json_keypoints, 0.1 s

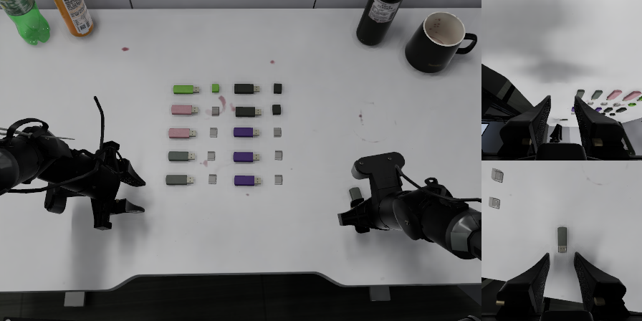R 225 -242 45, 26 6 -96, 20 -98 -1, 42. L 247 165 58, 0 -50 -87, 100 0 -1, 41. Camera 0 -1 852, 37 -2 -93, 0 -100 2
{"right": {"points": [194.3, -248.9, 160.8, 219.1, -211.8, 45.2, 231.3, -272.3, 44.9]}, "left": {"points": [247.8, 225.4, 161.5, 277.8, 165.6, 57.3, 216.6, 165.4, 57.7]}}

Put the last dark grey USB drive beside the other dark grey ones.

{"right": {"points": [196.9, -249.0, 151.6, 221.8, -211.7, 36.0, 234.7, -272.1, 35.8]}, "left": {"points": [247.7, 225.4, 161.5, 278.0, 165.4, 57.4, 216.0, 165.3, 57.9]}}
